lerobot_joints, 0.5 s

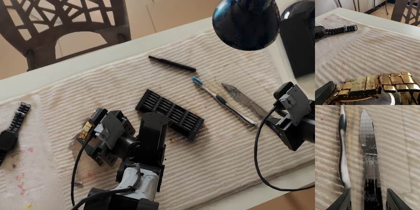R joints -25 75 27 -12 -30 -40, 282 -267 52, 61 27 -75, 40 -92 -1, 38. L joints -33 119 49 22 -64 -41, 407 146 42, 74 59 -33, 61 -79 -6, 76. Camera 159 71 824, 30 -11 -95, -35 -94 0
{"right_j1.pos": -24.7, "right_j2.pos": 75.1, "right_j3.pos": 27.1, "right_j4.pos": -11.6, "right_j5.pos": -29.9, "right_j6.pos": -39.7, "right_grip.pos": 39, "left_j1.pos": -33.0, "left_j2.pos": 118.6, "left_j3.pos": 48.9, "left_j4.pos": 22.0, "left_j5.pos": -63.8, "left_j6.pos": -41.1, "left_grip.pos": 77}

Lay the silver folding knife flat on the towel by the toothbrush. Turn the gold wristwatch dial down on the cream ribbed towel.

{"right_j1.pos": -24.7, "right_j2.pos": 75.1, "right_j3.pos": 27.1, "right_j4.pos": -11.6, "right_j5.pos": -29.9, "right_j6.pos": -39.7, "right_grip.pos": 39, "left_j1.pos": -33.7, "left_j2.pos": 125.7, "left_j3.pos": 47.7, "left_j4.pos": 43.2, "left_j5.pos": -70.2, "left_j6.pos": -33.3, "left_grip.pos": 66}
